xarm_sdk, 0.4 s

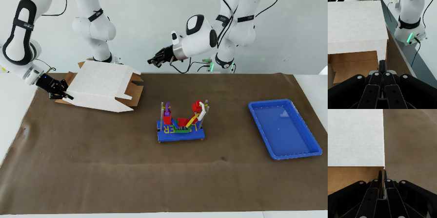R 398 -498 77, 20 74 -64, 97 -22 5, 4. L 273 -84 210, -26 -77 -58, -95 31 0, 0. Camera 1041 -46 876, -58 3 -82, 2 100 2
right.set_servo_cartesian([397.8, -497.5, 77.4, 175.1, -50.2, 81.1])
right.set_gripper_position(40)
left.set_servo_cartesian([272.6, -84.1, 209.7, 179.6, -54.4, -107.9])
left.set_gripper_position(0)

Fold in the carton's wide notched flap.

right.set_servo_cartesian([396.1, -497.6, 72.5, 177.4, -50.0, 79.9])
right.set_gripper_position(0)
left.set_servo_cartesian([253.0, -142.6, 158.5, 179.9, -53.9, -108.1])
